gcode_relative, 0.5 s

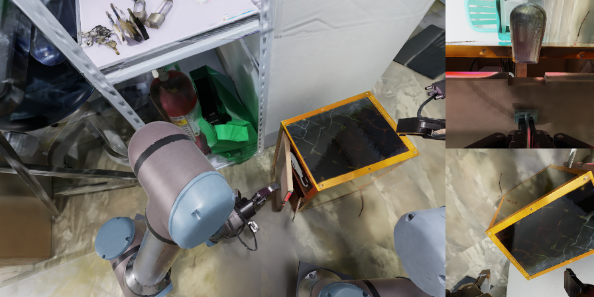R 370 -369 617, 46 0 -89, -1 100 -1, 88. L 305 -108 214, 76 -65 0, 0 0 -100, 5. Camera 66 -81 1061, 37 22 -90, 26 -96 -13

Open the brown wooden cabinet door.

T2 G91 G1 X-0.9 Y5.5 Z0.0 A0.0 B0.0 C-0.2 S0.4
